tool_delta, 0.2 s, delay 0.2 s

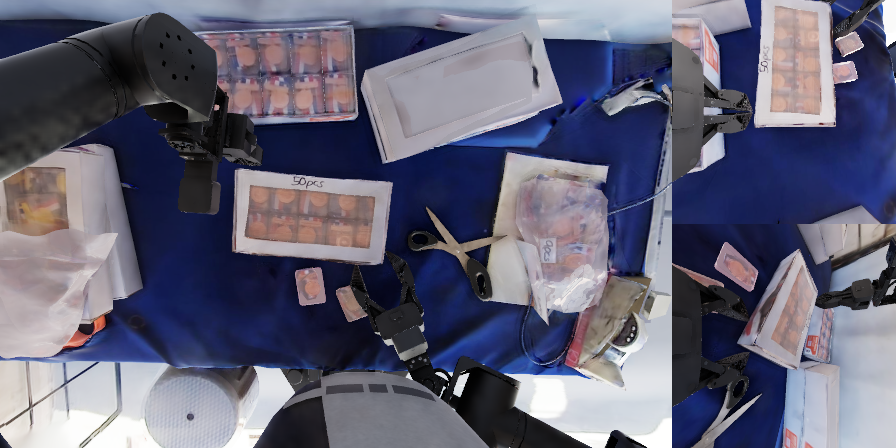R 73 755 -134, -32 57 76, 92 -1 39, 61. L -158 724 61, 10 97 -20, -99 11 8, 0. Camera 783, 0 100 -8, 100 0 0

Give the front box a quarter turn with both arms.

R500500502500500500501 L497501516500500500501
